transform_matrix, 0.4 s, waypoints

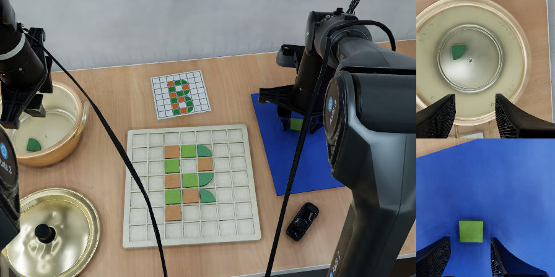R 358 -218 24, -1 0 -100, -27 -96 0, 44. L 396 220 116, 12 2 -99, 98 -18 12, 42. Camera -31 -5 655, 51 -6 -86, -11 -99 0
right matrix: 0.964 -0.266 -0.012 0.358 -0.266 -0.964 0.004 -0.218 -0.013 -0.001 -1.000 0.024; gripper: 0.044
left matrix: 0.177 0.976 0.123 0.396 0.983 -0.181 0.019 0.220 0.041 0.117 -0.992 0.116; gripper: 0.042

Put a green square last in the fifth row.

right matrix: 0.963 -0.268 -0.009 0.364 -0.268 -0.963 0.006 -0.220 -0.010 -0.003 -1.000 0.017; gripper: 0.045
left matrix: 0.178 0.976 0.123 0.396 0.983 -0.181 0.019 0.220 0.041 0.117 -0.992 0.116
